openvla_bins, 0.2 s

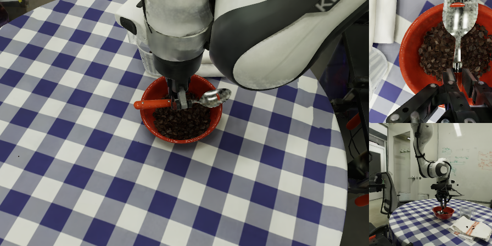R -17 -44 566, -4 45 89, 21 88 -43, 14. Camera 564, 0 -46 -89

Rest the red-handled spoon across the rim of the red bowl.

128 128 129 128 128 128 1
